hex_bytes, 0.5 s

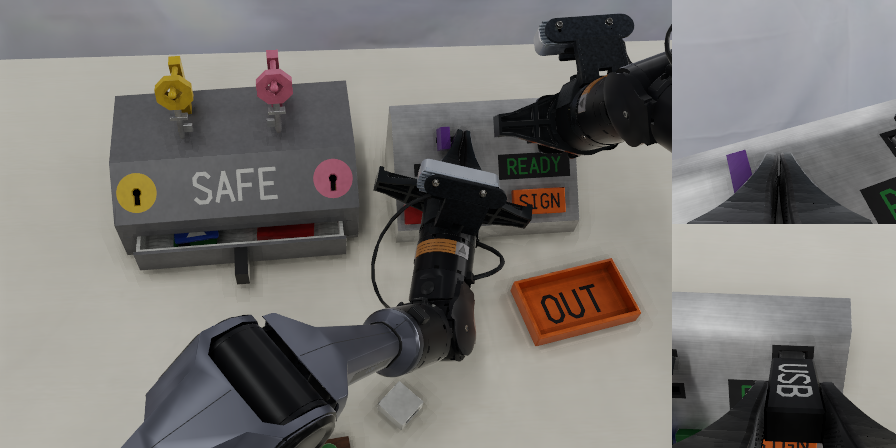R 228 598 508, -4 83 55, 100 0 7, 27. L 135 635 518, 19 -4 98, 97 17 -18, 0. Camera 729, 0 84 55, 100 0 0

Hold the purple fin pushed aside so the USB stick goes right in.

8078028AC800800800FFF800800800800800800FFF
